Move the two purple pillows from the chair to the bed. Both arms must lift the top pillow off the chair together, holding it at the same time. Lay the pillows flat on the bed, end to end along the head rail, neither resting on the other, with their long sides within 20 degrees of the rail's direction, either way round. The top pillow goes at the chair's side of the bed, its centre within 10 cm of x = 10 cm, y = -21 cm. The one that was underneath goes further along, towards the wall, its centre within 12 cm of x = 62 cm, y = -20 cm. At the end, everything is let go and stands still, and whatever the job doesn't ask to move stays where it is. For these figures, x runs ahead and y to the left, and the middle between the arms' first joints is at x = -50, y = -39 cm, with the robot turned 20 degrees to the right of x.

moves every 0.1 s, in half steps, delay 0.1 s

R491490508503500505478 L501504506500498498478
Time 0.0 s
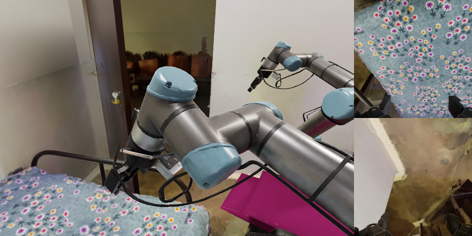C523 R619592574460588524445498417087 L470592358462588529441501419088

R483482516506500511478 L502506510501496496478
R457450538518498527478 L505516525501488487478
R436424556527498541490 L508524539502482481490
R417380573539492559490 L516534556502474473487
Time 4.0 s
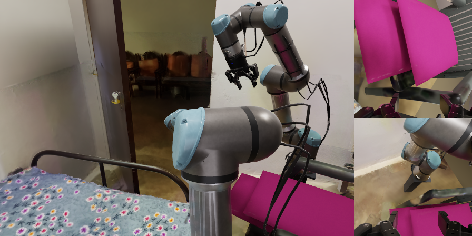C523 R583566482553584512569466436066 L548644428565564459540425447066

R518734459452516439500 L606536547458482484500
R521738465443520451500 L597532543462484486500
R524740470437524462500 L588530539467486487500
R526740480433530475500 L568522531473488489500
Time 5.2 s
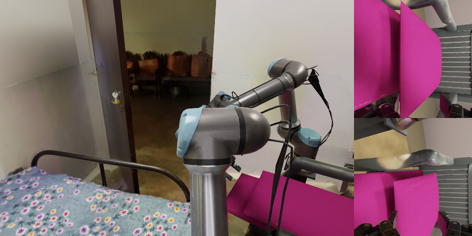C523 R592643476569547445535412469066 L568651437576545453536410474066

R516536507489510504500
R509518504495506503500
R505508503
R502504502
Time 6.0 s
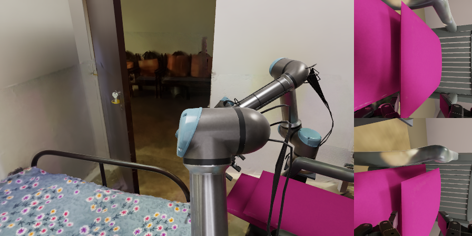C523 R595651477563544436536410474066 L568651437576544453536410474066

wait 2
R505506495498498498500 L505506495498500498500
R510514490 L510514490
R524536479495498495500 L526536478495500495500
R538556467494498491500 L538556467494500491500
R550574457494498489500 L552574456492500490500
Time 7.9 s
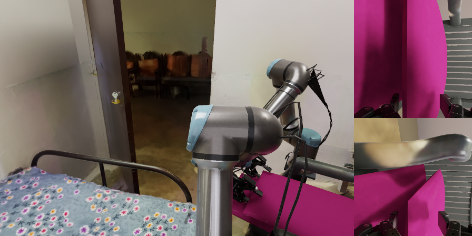C523 R617670460567534434528406480066 L590670420580535450528406480066

R510502492 L512500491
R505502495 L507500494
L503498497
hold
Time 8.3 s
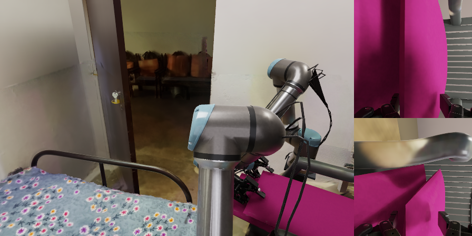C523 R619670459567534434528406480066 L592671418580535450528406480066

hold
hold
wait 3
R500498502500500500460 L498500500500500500460
R500496502500500500460 L498498500500500500460
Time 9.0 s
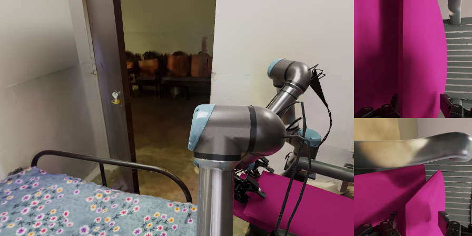C523 R619670459567534434528406480066 L593670418580535451528406480066

R500496502500500500460 L498496502500500500460
R500494500 L500496500
R500494500500500500460 L500494500500500500460
R500494500500500500460 L500494502500500500460
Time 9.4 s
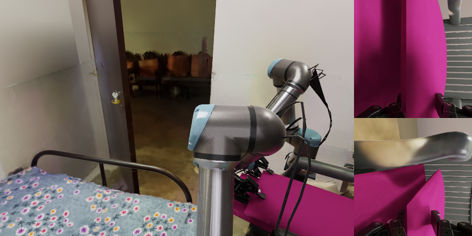C523 R619670459567534434528406480045 L592670418580535450528406480051

R500486500500500500460 L500486502500500500460
R500480500500500500460 L500480502500500500460
R500458500500500500460 L500458500500500500460
R498438498 L500438500
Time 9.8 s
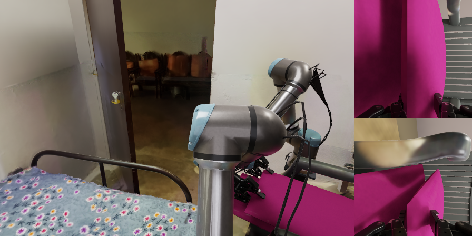C523 R619668459567533434528406480041 L592669418580535450529406480046

R498412498 L500412498
R497392497500500502461 L498392498502500500460
R494374499500500502464 L494374501502500500460
R488362502500500502466 L490362502500500500462
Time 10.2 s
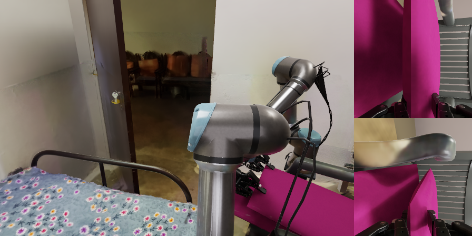C523 R619659459567533434527406480032 L592660418580535450529406481037

R477350509498500500469 L478350511500500498465
R467342517498500498472 L469342517500500498468
R449334529498500498477 L449336527499500496472
R435330538497500497484 L434330536499500496476
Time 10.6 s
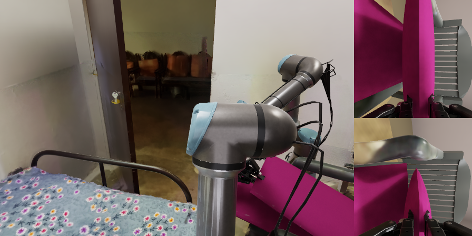C523 R617642459567533434528406481016 L590642419580534450528406481021

R420326548497500497485 L422326545497500497483
R411326554497500497485 L413326551497500497485
R408328556 L409328554497500495485
R406332557497500497490 L407332554497500495485
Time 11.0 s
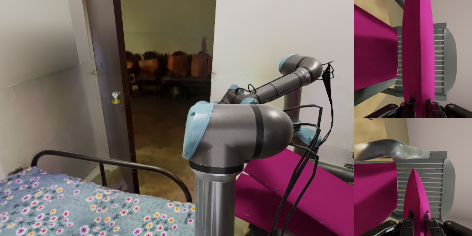C523 R608622465568532433526405482015 L581622424580533450527406481016

R415348553 L416350548
R422364547497500497490 L424366545
R440394537 L442396535
R455420528 L456422526498498498490
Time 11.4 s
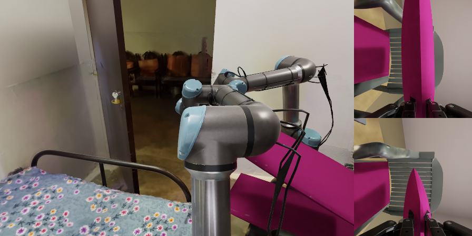C523 R597603471568530433525405483016 L571603430581531450525405482016

R471450518 L473452516
R482470512 L484472510
R491484506 L491488506
R495492505 L497496503
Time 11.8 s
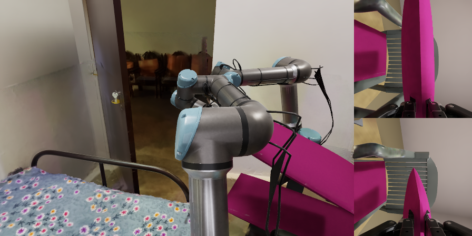C523 R593596473568529433524405483016 L567596433581530450525405483016

R498496502
hold
hold
hold
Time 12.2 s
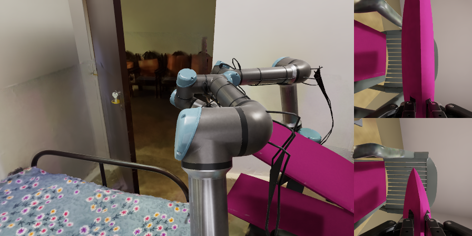C523 R593595474568529433524404483016 L566595433581530450525405483016

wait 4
R500500502500500500540
R503500503500500500540
R503498522500500500540
R504496540500500500540
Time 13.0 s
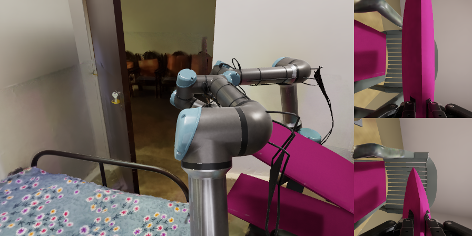C523 R593595474568529433524404483019 L566596433581530450525405484016

R508490586500502500538
R512484626500502500522 L500498502502500500483
R525488664500508500507 L490496500502498500483
R538492690500512500506 L480496500502498500483
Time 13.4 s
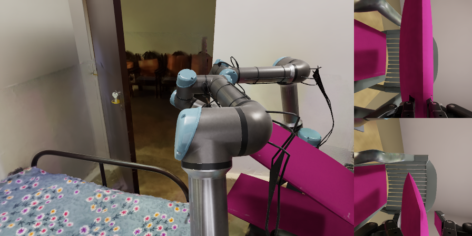C523 R594594483568529433524404483058 L566596433581530450525405484018

R549498704498518500500 L451492498502492498490
R559502710498522500500 L423488494500488498490
R565506711498524500500 L384484492500482498490
R569508708500524500500 L350482489500476498490
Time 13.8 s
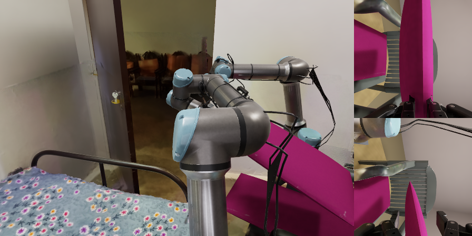C523 R598594507563529428523404482061 L561595433583529452525404484018

R565508689500522500500 L323480486500470500490
R558508668500520500500 L304478484500468500490
R544506630500516500500 L293478480500466500490
R533506597500512500500 L287480480500466498490
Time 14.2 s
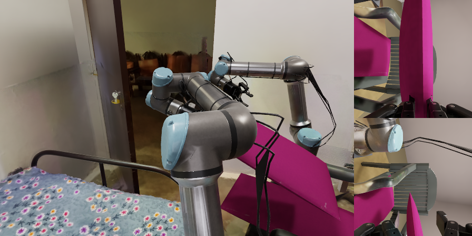C523 R606595530556529423521404480061 L542592431588529462526404487018

R520504563500508500500 L286488474500468500490
R512502536 L285496468500468500490
R506502519 L285510460500472500490
R502500508 L288524453500474502490
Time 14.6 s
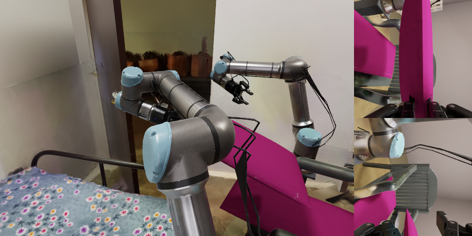C523 R609595539553529420520404479061 L516591429592529474527404490018

L292540444500478502490
L296552437501482504490
L305568429499486504490
L310580422499488506490
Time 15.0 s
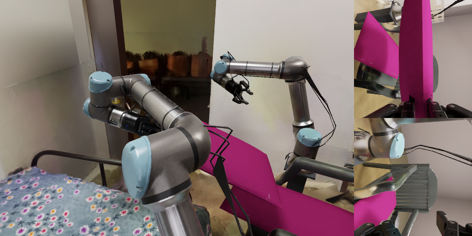C523 R609595540553529420520404479061 L491595423594530483529405493018

L321594415499492506490
L328606412501496506490
L335614408502498508490
L339620405502500508490
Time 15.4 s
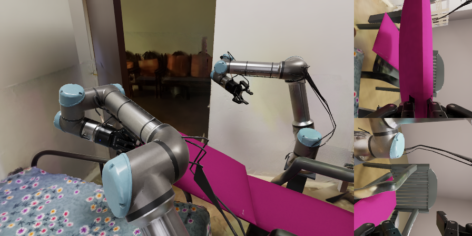C523 R609595540553529420520404479061 L472603415594532487531405494018

L342624403502502508490
L344626402502502508490
L354632408502502508490
L361638415502502508490
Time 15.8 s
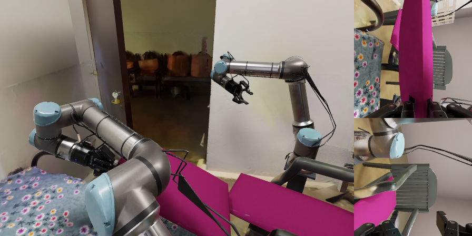C523 R609595540553529420520404479061 L451620402593535487535406493018

L383646429502502508490
L398652442502502510490
L422656459502502510490
L441656472502502510490
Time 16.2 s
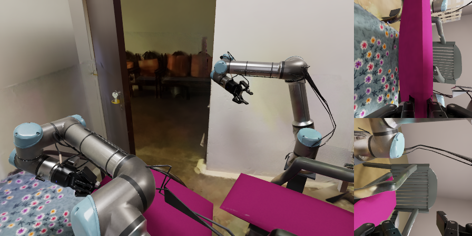C523 R609595540553529420520404479061 L436636394591539486538408492018

L458658484502500508490
L468658493502500508490
L475658497502500508485
L478656501502500508485
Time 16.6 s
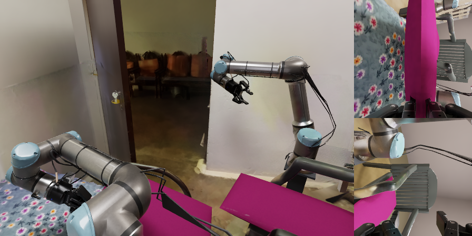C523 R609595540553529420520404479061 L430655392590542486541409491016

L480650500502500508485
L482642502500500508482
L484624501499500506481
L486608501499500506479
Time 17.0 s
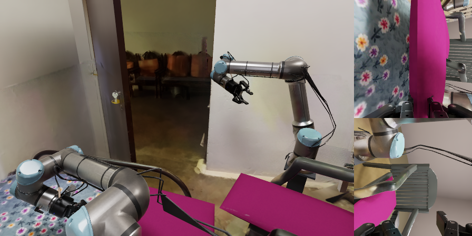C523 R609595540553529420520404479061 L428672392588545487544411491022

L490584500501500504478
L492562500501500504477
L494542499500500502476
L496526499500500502476
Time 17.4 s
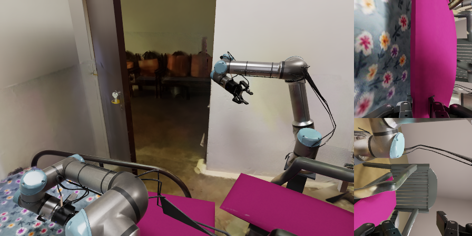C523 R609595540553529420520404479061 L427682392587547487546412491025

L498516498500500500475
L498510498
L498506498
L498506498
